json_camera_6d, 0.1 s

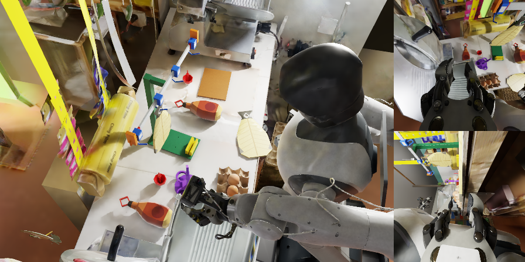R 340 40 1568, -99 11 -8, 0 55 83, 36. L -21 196 979, -76 6 65, 38 -77 51, 23. Camera 1335, 1 -55 -84
{"right": {"position": [0.340, 0.040, 1.568], "rotation": [-0.140, -0.826, 0.546, -0.004, 0.552, 0.834], "gripper": 0.036}, "left": {"position": [-0.021, 0.196, 0.979], "rotation": [-0.533, -0.630, -0.565, 0.378, -0.774, 0.507], "gripper": 0.023}}

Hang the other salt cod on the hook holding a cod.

{"right": {"position": [0.319, 0.044, 1.565], "rotation": [-0.146, -0.824, 0.547, -0.004, 0.553, 0.833], "gripper": 0.036}, "left": {"position": [-0.021, 0.196, 0.979], "rotation": [-0.532, -0.630, -0.565, 0.378, -0.774, 0.507], "gripper": 0.024}}
